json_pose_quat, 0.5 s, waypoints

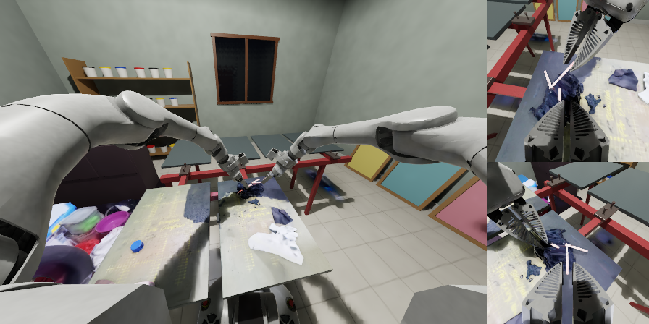R 540 -99 80, 27 46 -85, 86 -51 0, 23. L 510 8 62, 17 -47 -87, -94 -35 0, 11. Base. Camera -120 26 591, 87 0 -50, 0 -100 0
{"right": {"position": [0.540, -0.099, 0.080], "rotation": [0.137, -0.835, -0.477, -0.238], "gripper": 0.023}, "left": {"position": [0.510, 0.008, 0.062], "rotation": [0.149, 0.793, -0.552, 0.212], "gripper": 0.011}, "base": [0.000, 0.000, 0.000]}

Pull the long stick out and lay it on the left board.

{"right": {"position": [0.542, -0.093, 0.075], "rotation": [0.141, -0.833, -0.481, -0.234], "gripper": 0.024}, "left": {"position": [0.511, 0.009, 0.057], "rotation": [0.148, 0.793, -0.552, 0.213]}}
